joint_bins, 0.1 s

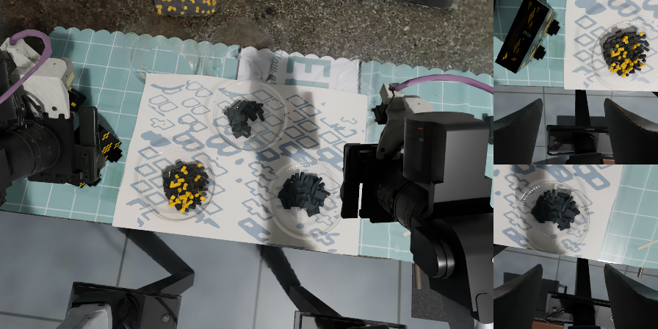R joints 13 75 84 -70 0 4, 262 -167 253, 47 11 -87, 17 -99 -4, 64. L joints 10 75 86 -74 4 7, 257 269 258, 46 1 -89, 3 -100 0, 63. Camera 157 -1 771, 23 3 -97, 12 -99 0

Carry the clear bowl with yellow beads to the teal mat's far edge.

139 126 119 139 133 136 162 127 123 118 135 127 124 161
